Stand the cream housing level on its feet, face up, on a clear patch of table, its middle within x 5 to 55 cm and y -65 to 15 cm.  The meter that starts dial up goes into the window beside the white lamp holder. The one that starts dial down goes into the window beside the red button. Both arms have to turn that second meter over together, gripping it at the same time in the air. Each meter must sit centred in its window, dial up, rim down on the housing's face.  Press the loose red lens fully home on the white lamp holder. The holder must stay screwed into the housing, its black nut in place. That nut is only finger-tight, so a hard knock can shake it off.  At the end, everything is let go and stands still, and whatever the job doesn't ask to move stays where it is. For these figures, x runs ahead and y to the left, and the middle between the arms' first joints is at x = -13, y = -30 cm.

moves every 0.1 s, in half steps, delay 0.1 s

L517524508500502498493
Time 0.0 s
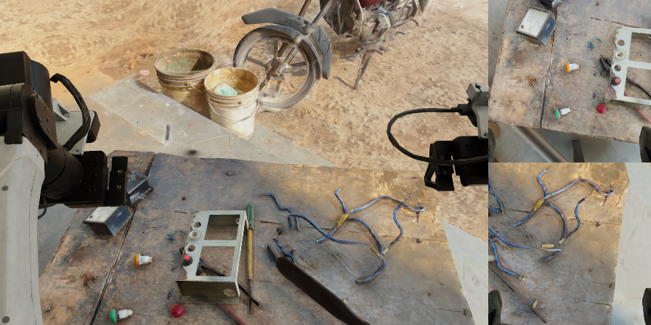C543 R581607354497590544600502502098 L447607344502587549600495505098

L534548517501506496493
L544560518501506494500
L546556514501504492492
L549552513503504492492
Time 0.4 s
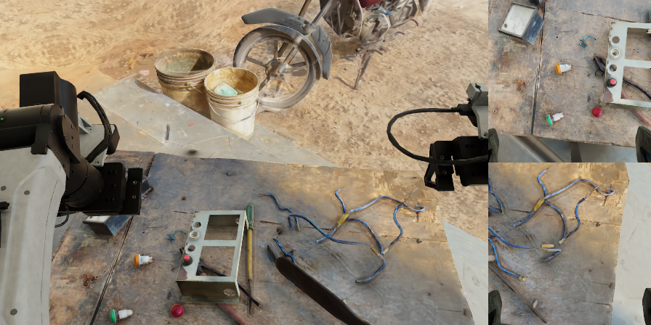C543 R581607354497590544600502502098 L453618348506588548600493500090

L546552514503504492495
L546554514503504492492
L546556514503502492492
L546552514503502492495
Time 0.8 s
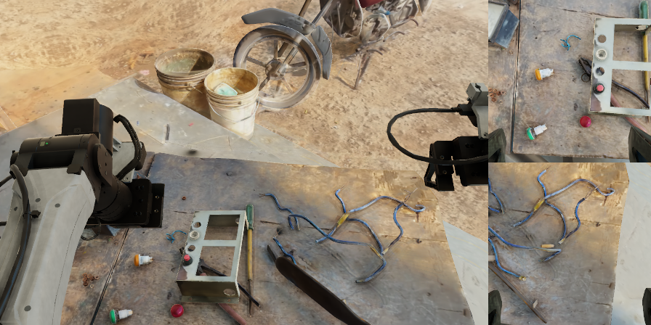C543 R581607354497590544600502502098 L460629352511587548599490496081

L546552514503502492491
L546554516503502490492
L544558516501504492500
L544562516499504492492
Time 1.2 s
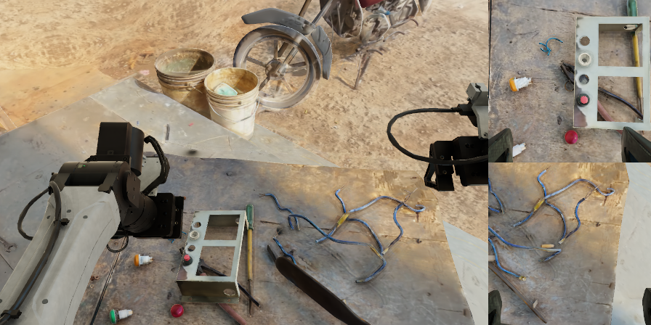C543 R581607354497590544600502502098 L468639355515586549599487492074

L544566518497504492492
L543564514497504492495
L531544508497502492500
L524538505497500494500
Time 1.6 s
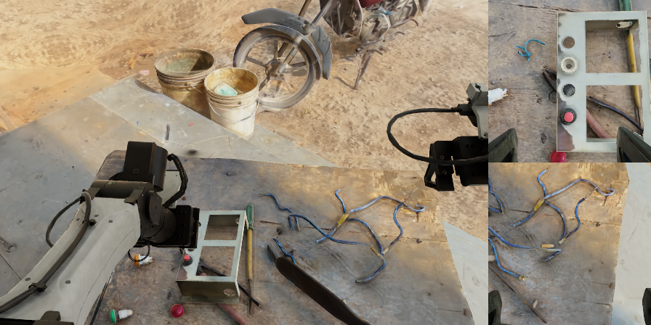C543 R581607354497590544600502502098 L473650357518586548598485490068

L517534508499500494500
L517536506
L514534504
L514526504
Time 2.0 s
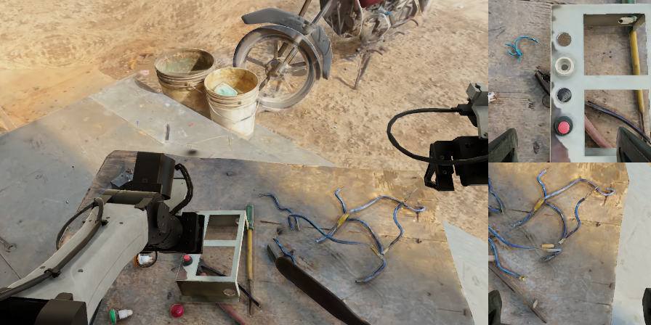C543 R581607354497590544600502502098 L475655359519586548598484490068

L514522502
L514518502
L512518502
L512518504
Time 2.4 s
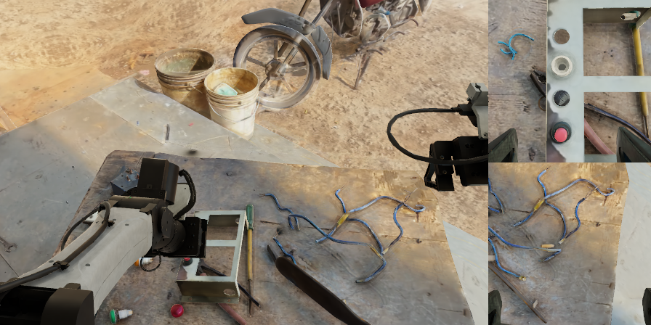C543 R581607354497590544600502502098 L475658360519585548598484490067

L510518503
L510512501
L508506499
L508502501
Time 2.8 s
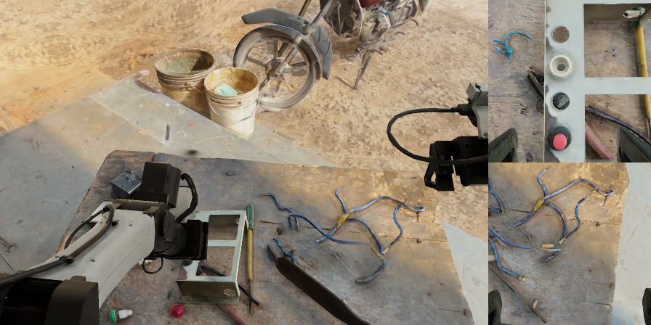C543 R581607354497590544600502502098 L476660360519586548598483490067

L508500501
L508500501
L508500501
L506500501
L504502501
L504502501
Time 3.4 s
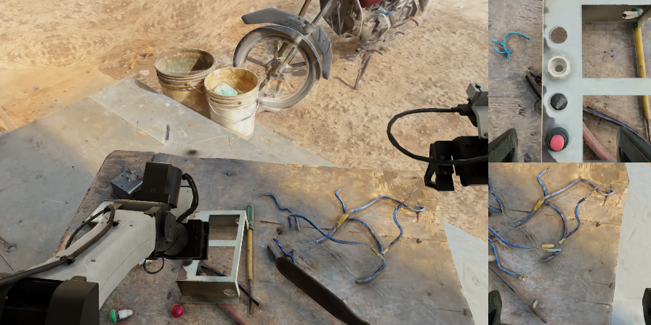C543 R581607354497590544600502502098 L476660360520585548598483490067

L504502499
hold
hold
hold
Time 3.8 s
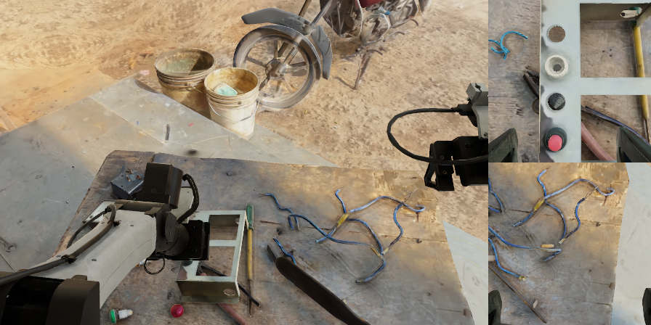C543 R581607354497590544600502502098 L477661360520585548598482490067

hold
L497516506
L495530509
L491532505
L492532499
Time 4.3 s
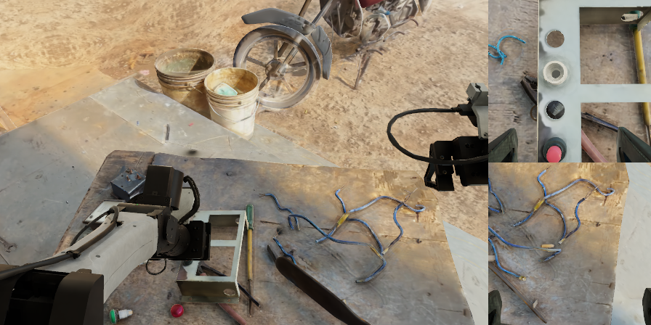C543 R581607354497590544600502502098 L477664361521585548598482490067

L495524503
L495522503
L494522501
L494518501
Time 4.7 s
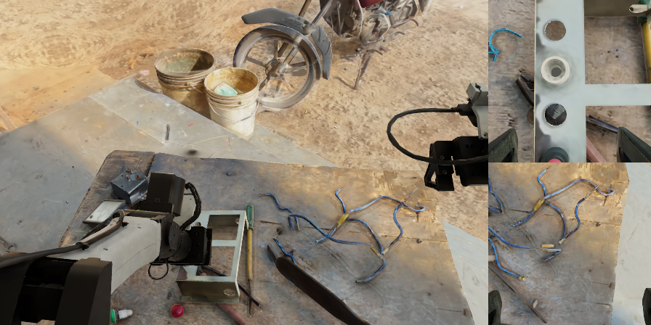C543 R581607354497590544600502502098 L477668361521585548598481489067

L494518501
L494518503
L494516503
L494510501
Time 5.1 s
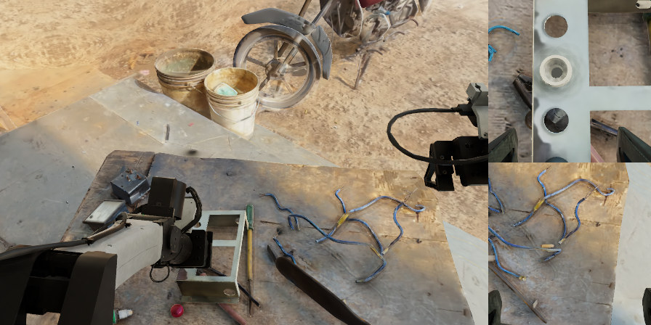C543 R581607354497590544600502502098 L477670362521585548598481489067

L494506499
L494502501
L494502501
L494500501
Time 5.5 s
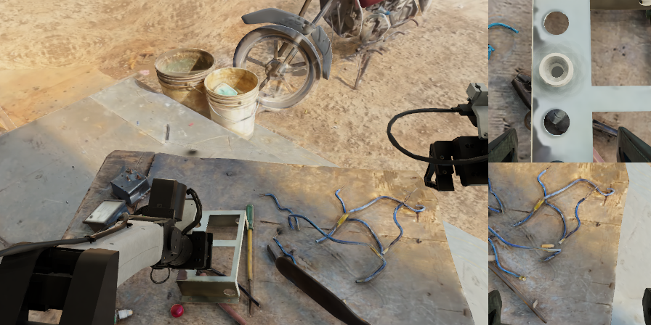C543 R581607354497590544600502502098 L477671362521585548598481489067

L494502501
L494500501
L494500501
L494500501
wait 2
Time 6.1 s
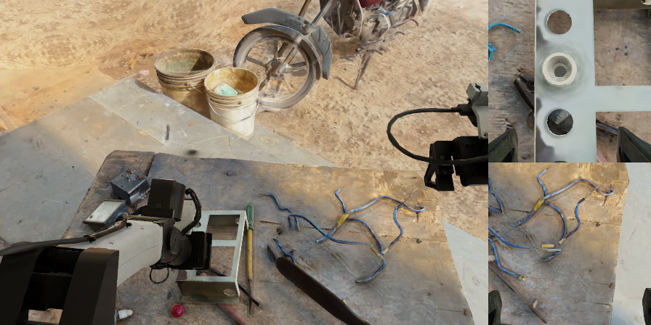C543 R581607354497590544600502502098 L477671362521585548598482489067

hold
hold
L500500500500500500460
L500500500500500500460
